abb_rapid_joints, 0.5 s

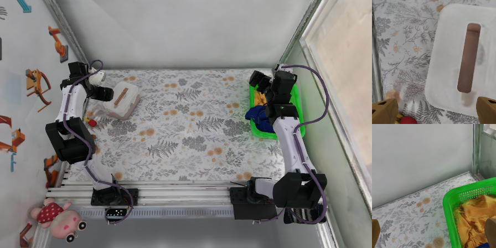R joints -4 70 65 -15 5 18, 404 -346 317, 92 -15 -36, -26 -93 -26, 93. L joints 14 103 90 -46 10 25, 449 392 172, 53 -5 -85, -20 -98 -7, 71. Camera -164 -1 952, 49 -1 -87, -1 -100 1
T_ROB_R: MoveAbsJ [-3.7,69.9,64.6,-15.3,5.2,18.2], vmax, fine, tool0;
T_ROB_R: g_MoveTo 93.0;
T_ROB_L: MoveAbsJ [14.4,103.0,90.2,-46.1,10.0,24.9], vmax, fine, tool0;
T_ROB_L: g_MoveTo 70.9;

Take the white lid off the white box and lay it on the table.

T_ROB_L: MoveAbsJ [15.1,118.1,114.4,-67.9,11.8,34.3], vmax, fine, tool0;
T_ROB_L: g_MoveTo 70.5;
